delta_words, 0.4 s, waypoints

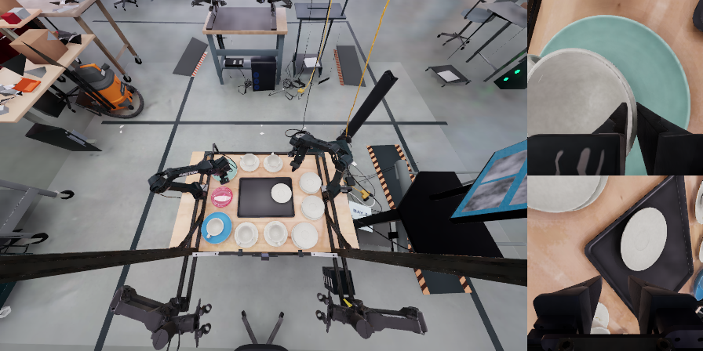R 211 926 460, -27 83 -48, -43 -56 -71, 30. L -285 982 463, 15 93 34, 38 27 -89, 6. Camera 1055, 0 91 41, 100 0 0

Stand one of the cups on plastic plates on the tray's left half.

R right 0 tipaway 0 open 1 L up 24 close 6
